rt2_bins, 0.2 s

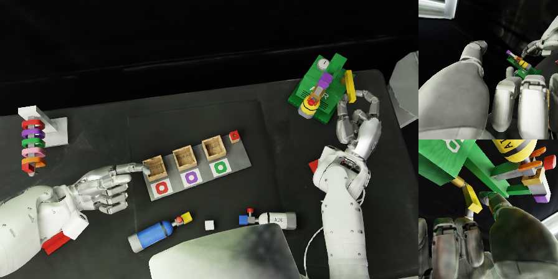R 517 -398 164, 99 11 0, -11 99 -1, 18, tips -49 -81 197, -47 -107 196, -27 -76 100, -7 -79 93, 14 -82 85. L 385 144 230, -23 -86 46, 31 -52 -80, 57, tips -52 63 198, -51 130 199, -26 77 98, -6 78 94, 16 80 88. Camera 170 25 1028, 32 -6 -94, -18 -98 0

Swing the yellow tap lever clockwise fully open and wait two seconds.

0 129 130 128 128 128 125 204 128 128 128 128 128 128 128 128 128 128 128 128 128 128 128 128 128 128 128 128 128 101 128 128 128 128 128 128 128 128 128 128 128 128 128 128 128
